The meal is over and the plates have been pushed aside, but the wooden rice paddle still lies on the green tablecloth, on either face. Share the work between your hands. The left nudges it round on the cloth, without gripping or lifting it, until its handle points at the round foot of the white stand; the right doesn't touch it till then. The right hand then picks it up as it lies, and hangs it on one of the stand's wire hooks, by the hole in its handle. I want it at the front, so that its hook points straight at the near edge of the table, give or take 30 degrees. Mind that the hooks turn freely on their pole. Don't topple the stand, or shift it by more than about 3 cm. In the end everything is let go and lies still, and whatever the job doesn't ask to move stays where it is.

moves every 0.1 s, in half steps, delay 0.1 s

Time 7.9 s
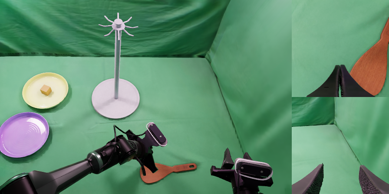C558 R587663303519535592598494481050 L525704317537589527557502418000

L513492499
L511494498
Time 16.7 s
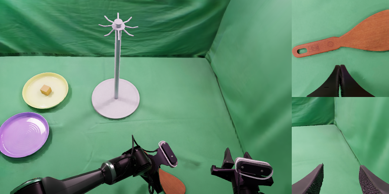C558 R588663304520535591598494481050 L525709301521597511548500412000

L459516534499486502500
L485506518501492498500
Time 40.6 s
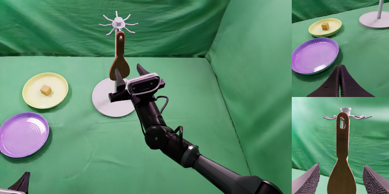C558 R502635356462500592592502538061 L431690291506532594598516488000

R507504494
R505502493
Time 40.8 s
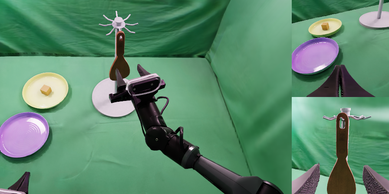C558 R502635356462500592592502538061 L431690291506532594598516488000

R505502493
R505502493
R505502493
R505502493
R505502493
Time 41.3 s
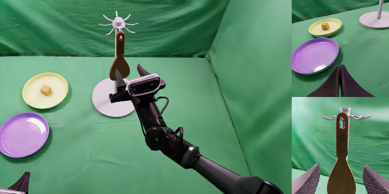C558 R502636356462500592592502538061 L431690291506532594598516488000

R504502495
R503500497
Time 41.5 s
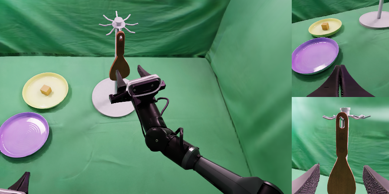C558 R503636355462500593593502538061 L431690291506532594598516488000

hold
hold
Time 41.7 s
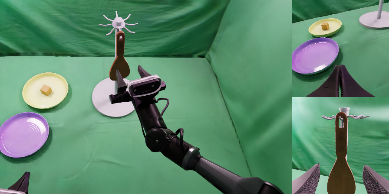C558 R503636355463500593593503537061 L431690291506532594598516488000

hold
hold
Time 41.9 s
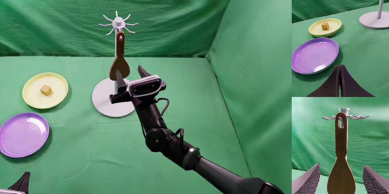C558 R503636355463500593593503537061 L431690291506532594598516488000

hold
hold
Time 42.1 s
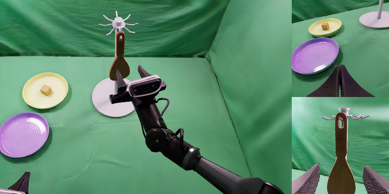C558 R503636355463500593593503537061 L431690291506532594598516488000

hold
hold
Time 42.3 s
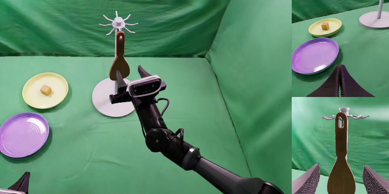C558 R503636355463500593593503537061 L431690291506532594598516488000

hold
hold
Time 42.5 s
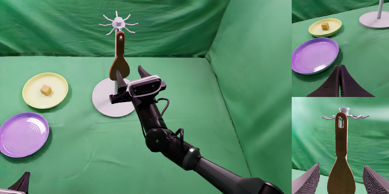C558 R503636355463500593593503537061 L431690291506532594598516488000

hold
hold
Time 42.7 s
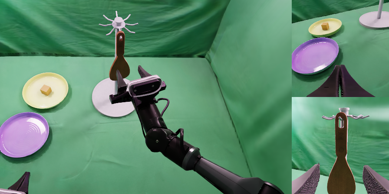C558 R503636355463500593593503537061 L431690291506532594598516488000

hold
hold
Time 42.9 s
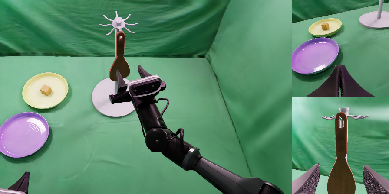C558 R503636355463500593593503537061 L431690291506532594598516488000

done
